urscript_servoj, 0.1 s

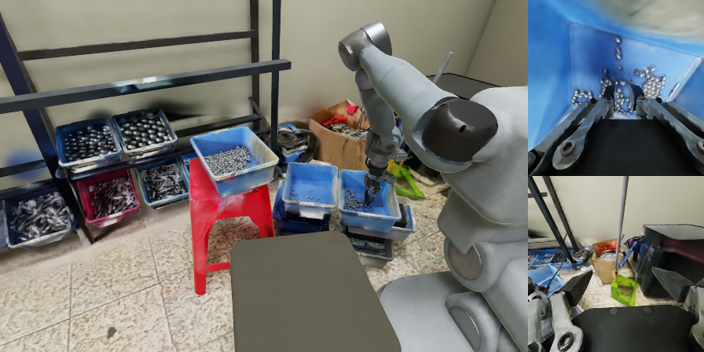R joints -100 61 70 135 41 -33 -24, 420 -320 523, 92 28 -28, 29 -96 0, 101. L joints 137 80 -59 -98 -77 29 14, 391 91 209, 0 1 -100, -100 9 0, 21. Camera -426 630 984, 80 -11 -59, -14 -99 0
servoj([-1.7473, 1.0570, 1.2268, 2.3507, 0.7181, -0.5831, -0.4168]) # right
rq_move(0) # right
servoj([2.3956, 1.4038, -1.0236, -1.7104, -1.3524, 0.5130, 0.2445]) # left
rq_move(202) # left

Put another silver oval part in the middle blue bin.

servoj([2.3974, 1.4071, -1.0243, -1.7010, -1.3502, 0.5086, 0.2528]) # left
rq_move(201) # left
